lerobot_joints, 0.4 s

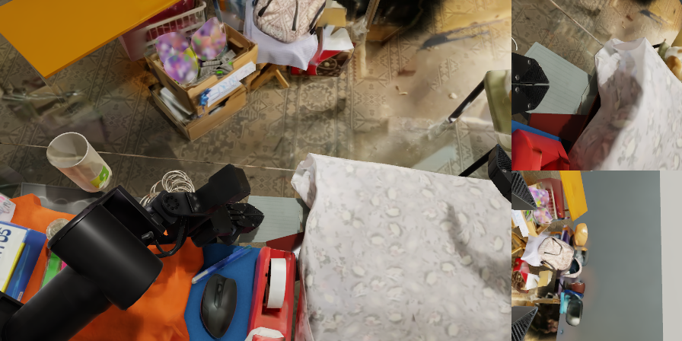R joints 0 -11 -32 -146 -4 66 45, 482 -336 250, 93 26 -26, 27 -96 1, 103. L joints -14 38 -27 -138 11 76 -38, 380 61 36, 29 -57 -77, -89 -46 1, 1. Camera 169 40 750, 40 4 -91, 9 -100 0
{"right_j1.pos": -0.1, "right_j2.pos": -11.1, "right_j3.pos": -31.7, "right_j4.pos": -146.2, "right_j5.pos": -4.2, "right_j6.pos": 66.2, "right_j7.pos": 45.3, "right_grip.pos": 100, "left_j1.pos": -13.9, "left_j2.pos": 37.7, "left_j3.pos": -27.1, "left_j4.pos": -138.3, "left_j5.pos": 11.0, "left_j6.pos": 76.4, "left_j7.pos": -38.0, "left_grip.pos": 1}

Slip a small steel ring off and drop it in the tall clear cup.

{"right_j1.pos": -0.1, "right_j2.pos": -11.1, "right_j3.pos": -31.7, "right_j4.pos": -146.2, "right_j5.pos": -4.2, "right_j6.pos": 66.2, "right_j7.pos": 45.3, "right_grip.pos": 100, "left_j1.pos": -16.6, "left_j2.pos": 38.3, "left_j3.pos": -25.3, "left_j4.pos": -139.6, "left_j5.pos": 12.2, "left_j6.pos": 79.3, "left_j7.pos": -40.2, "left_grip.pos": 0}
